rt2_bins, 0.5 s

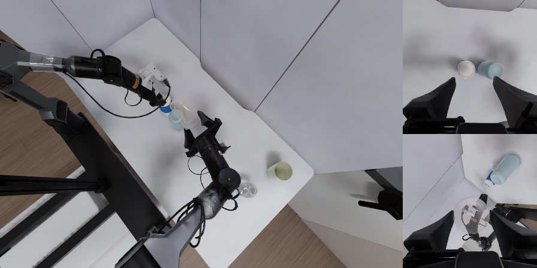R 350 -108 266, 28 90 -32, -76 1 -65, 74. L 336 107 168, 36 -18 -92, -4 -98 17, 78. Camera 232 -269 832, 19 20 -96, 74 -67 0

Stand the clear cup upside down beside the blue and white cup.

0 128 128 128 128 128 128 70 127 119 163 72 165 154 52
